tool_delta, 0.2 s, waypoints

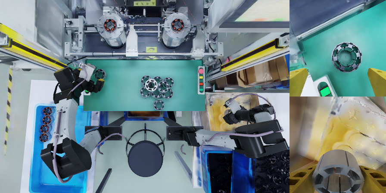R 518 926 -67, -3 100 -3, 84 4 55, 60. L -276 800 142, 23 82 52, 89 4 -45, 93. Camera 1078, 0 100 5, 100 0 0

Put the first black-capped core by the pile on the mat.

R500500500500500500495 L521513496492510502501
